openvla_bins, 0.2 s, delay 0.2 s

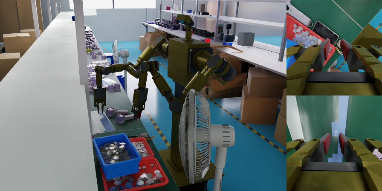R -343 125 2164, -1 94 34, 93 -12 35, 23. L -40 139 1752, -14 90 41, 64 -23 73, 27. Camera 891, 0 -94 -34

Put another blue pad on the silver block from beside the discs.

127 129 128 128 128 128 77 128 128 128 128 128 128 84
